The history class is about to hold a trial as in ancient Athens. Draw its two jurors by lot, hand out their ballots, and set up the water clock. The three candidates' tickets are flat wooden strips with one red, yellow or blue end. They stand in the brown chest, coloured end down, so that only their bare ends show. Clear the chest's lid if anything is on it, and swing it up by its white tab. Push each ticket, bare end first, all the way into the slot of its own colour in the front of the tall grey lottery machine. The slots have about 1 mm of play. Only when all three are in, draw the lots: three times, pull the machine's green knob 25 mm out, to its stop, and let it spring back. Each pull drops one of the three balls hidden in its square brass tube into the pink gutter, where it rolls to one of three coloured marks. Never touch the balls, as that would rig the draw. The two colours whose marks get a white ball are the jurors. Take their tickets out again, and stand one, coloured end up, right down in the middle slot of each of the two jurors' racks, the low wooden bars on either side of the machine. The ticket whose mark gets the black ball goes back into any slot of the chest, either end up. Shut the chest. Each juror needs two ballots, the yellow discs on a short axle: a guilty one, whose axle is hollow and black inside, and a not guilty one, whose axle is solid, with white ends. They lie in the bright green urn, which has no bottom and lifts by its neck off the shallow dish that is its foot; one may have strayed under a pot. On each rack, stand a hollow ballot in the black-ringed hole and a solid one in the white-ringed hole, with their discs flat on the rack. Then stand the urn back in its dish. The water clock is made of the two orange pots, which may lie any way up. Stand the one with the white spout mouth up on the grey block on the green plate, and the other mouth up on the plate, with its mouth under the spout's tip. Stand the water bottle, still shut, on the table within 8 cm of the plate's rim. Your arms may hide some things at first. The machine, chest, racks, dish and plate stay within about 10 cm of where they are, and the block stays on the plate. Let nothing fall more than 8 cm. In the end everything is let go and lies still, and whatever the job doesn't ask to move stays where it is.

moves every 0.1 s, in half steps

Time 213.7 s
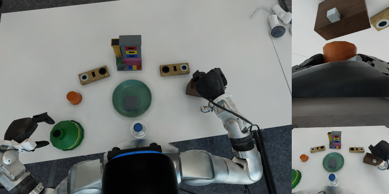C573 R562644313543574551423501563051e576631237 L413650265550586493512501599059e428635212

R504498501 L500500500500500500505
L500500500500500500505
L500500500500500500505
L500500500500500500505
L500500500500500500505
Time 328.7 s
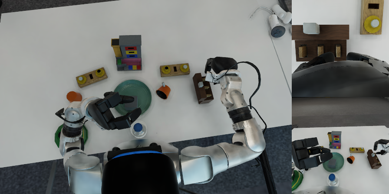C573 R566657323475597498488499599020e576624256 L493613280593523531538441428047e436646253

R486532493
R487532497
R489532499
R492520500
R496512499
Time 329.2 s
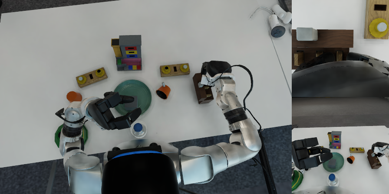C573 R564663322474597496487500599020e575627256 L493613280593523531538442428047e436646253

R500506500
R498504500
R498504500499500502482
R498504500499500502482
R498502500500500500489
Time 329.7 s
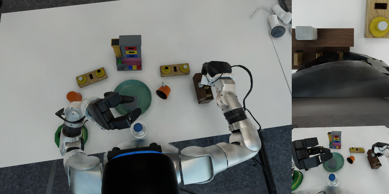C573 R564663322474597496487501599007e575627256 L493613280593523531538442428047e436646253

hold
hold
hold
R498478500
R498456500
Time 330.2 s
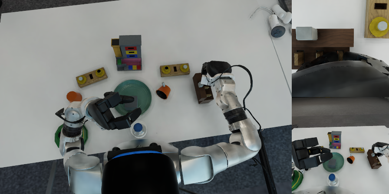C573 R564662322475597496487501599006e575626256 L493613280593523531538442428047e436646253

R498436499
R500430500
R500430500
R500430500
R502454500
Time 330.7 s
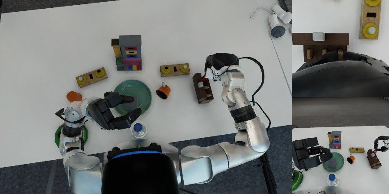C573 R564649322475597496486501599006e577620257 L493613280593523531538442428047e436646253

R502476500
R502492500
R502492500
R504492499
R502492500
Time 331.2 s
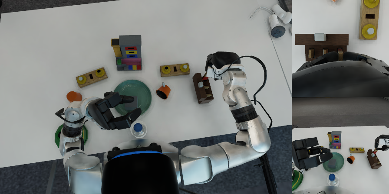C573 R563647322475597496486501599006e577619257 L493613280593523531538442428047e436646253

R502494500
hold
hold
hold
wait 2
R505482495500492510496 L527508508
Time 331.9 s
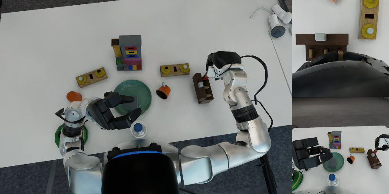C573 R564647322474597496487500599006e577619257 L493613280593523531538442428047e436646253

R508462492499482519496 L556514517
R507446488500474525496 L546514518
R505442486501472529496 L521510511
R493438481502466534496 L503506505
R486436479502462541496
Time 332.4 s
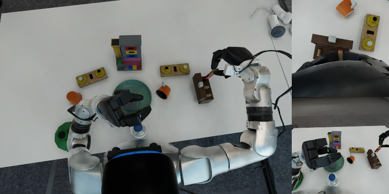C573 R564635318457590489468497595006e577616256 L499615282593522530537441428047e441648256

R472434472501454547496
R461438466500450551496
R449440459501444555496
R439440455502440559496
R431442453501440562496
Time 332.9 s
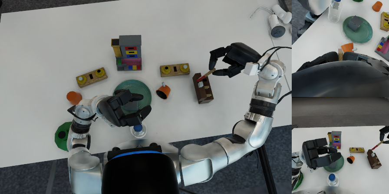C573 R554621311434567467439477576006e575619262 L499615283593523530538441428047e441648256

R427444454501438562496
R418448452501438562496
R411452450501438562496
R398464447500438560496
R388474447500438560496
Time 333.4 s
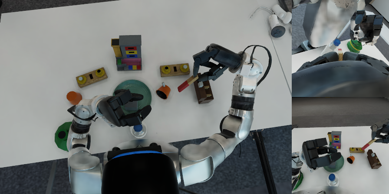C573 R535611301432535436430444544006e570628267 L499615283593523530538441428047e440648256

R380490449499444556496
R374504451499448548496
R418506467499468529496
R461504483500484510496
R488502495
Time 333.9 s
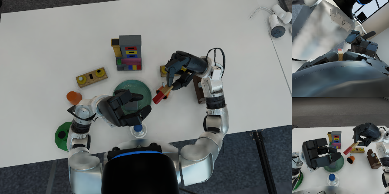C573 R518611294443519420437427528006e561638271 L499615283593523530538441428047e440648256

R493502496
R493502496
R493500496
R495500495
R497498497
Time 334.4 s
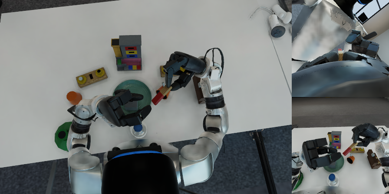C573 R517611294444519419437427527006e561638271 L499615283593523530538441428047e440648256

hold
hold
hold
L512502505495508505500
L521506509493514512500
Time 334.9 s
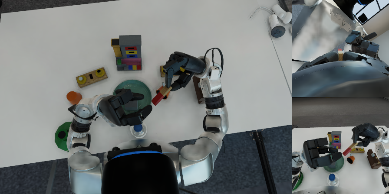C573 R517611294444519419437427527006e561638271 L501615283593525529538442428047e441647258

L516506508492512510500
L516508504493508506500
L516506504494506501500
L517504504496504501500
L511504503
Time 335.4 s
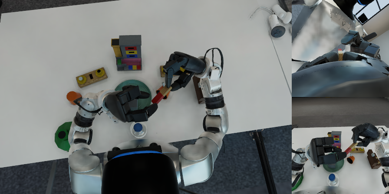C573 R517611294444519419437427526006e561638271 L504616284593530523536441428047e442646262

L511504503
L512504505
L516504504
L514504505
L509502504
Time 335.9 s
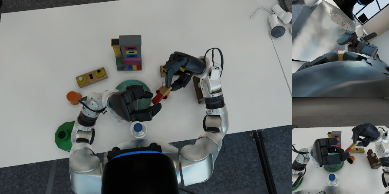C573 R517611294444519419437427526006e561638271 L507617285593530523537441428047e444646262

L503500503
hold
hold
L500498500500502500460
L500498500500502500460
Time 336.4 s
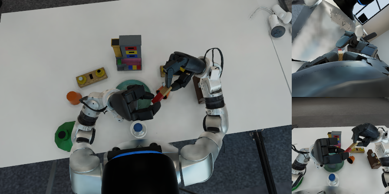C573 R517611294444519419437427526006e561638271 L507617285593530523537442428028e445646263

L500498500500502500467
L500500500500500500483
L500500500500500500483
L500500500500500500483
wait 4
R500500500500500500527
R500500500500500500527
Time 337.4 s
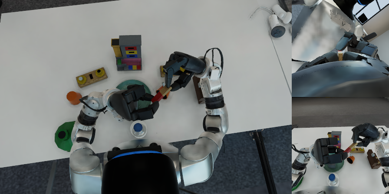C573 R517611294444519419437427527011e561638271 L507617285593530522537442427020e445646263

R500500500500500500519
R500500500500500500514
R500500500500500500510
R500500500500500500508
R500500500500500500507
